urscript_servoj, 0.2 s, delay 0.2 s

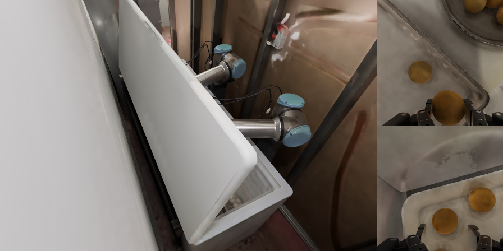R joints 91 9 84 -183 -115 -72, 491 -279 89, -2 -42 -91, -95 30 -12, 64. L joints 59 6 81 -177 -90 16, 522 98 87, 0 0 -100, 76 65 0, 47. Camera 769 695 1471, -31 -59 -75, -89 46 0
servoj([1.5907, 0.1629, 1.4723, -3.1915, -2.0095, -1.2542]) # right
rq_move(69) # right
servoj([1.0292, 0.1023, 1.4191, -3.0871, -1.5744, 0.2717]) # left
rq_move(118) # left

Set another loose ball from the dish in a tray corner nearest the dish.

servoj([1.5631, 0.2400, 1.3908, -3.1981, -2.0102, -1.2848]) # right
rq_move(71) # right
servoj([1.0299, 0.1520, 1.3641, -3.0816, -1.5743, 0.2716]) # left
rq_move(236) # left
